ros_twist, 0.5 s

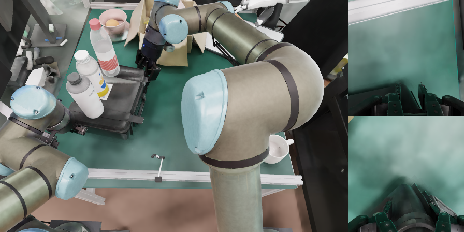R 592 131 98, -35 33 -88, -82 -56 12, 60. L 371 357 93, 23 18 -96, 27 93 24, 30. Camera 71 -8 771, 47 1 -88, 3 -100 0

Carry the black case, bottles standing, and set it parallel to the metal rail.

right_twist: {linear: {x: 0.002, y: -0.045, z: 0.000}, angular: {x: 0.00, y: 0.00, z: 0.00}}
right_gripper: {position: 0.060}
left_twist: {linear: {x: 0.001, y: -0.044, z: 0.000}, angular: {x: 0.00, y: 0.00, z: 0.00}}
left_gripper: {position: 0.030}
